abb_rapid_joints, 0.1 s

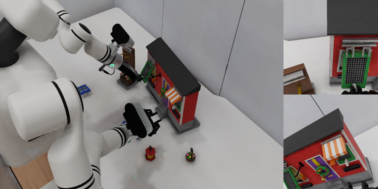R joints -4 105 -155 -105 -59 47 120, 344 -112 142, 86 21 -46, -5 -87 -50, 22. L joints -54 -93 -27 -97 -16 65 92, 428 89 119, 60 -12 -79, -20 -98 0, 6. Camera -104 -627 989, 41 54 -73, 80 -60 0
T_ROB_R: MoveAbsJ [-4.2,104.7,-155.1,-105.4,-58.7,46.8,119.7], vmax, fine, tool0;
T_ROB_R: g_MoveTo 21.9;
T_ROB_L: MoveAbsJ [-53.8,-92.9,-27.5,-97.0,-16.3,65.3,92.2], vmax, fine, tool0;
T_ROB_L: g_MoveTo 5.7;

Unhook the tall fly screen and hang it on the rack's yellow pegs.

T_ROB_R: g_MoveTo 21.8;
T_ROB_L: MoveAbsJ [-53.3,-92.5,-27.3,-98.7,-15.8,66.6,91.5], vmax, fine, tool0;
T_ROB_L: g_MoveTo 1.9;
